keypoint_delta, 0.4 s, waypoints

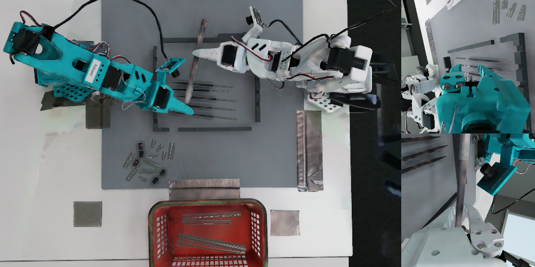R -18 801 159, -89 40 21, -41 -91 3, 9. L -46 806 53, 68 67 -28, -66 73 16, 25. Camera 865, -2 100 1, 100 2 0

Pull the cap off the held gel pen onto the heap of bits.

R500500500496492500504508500 L504500514503504518509497520
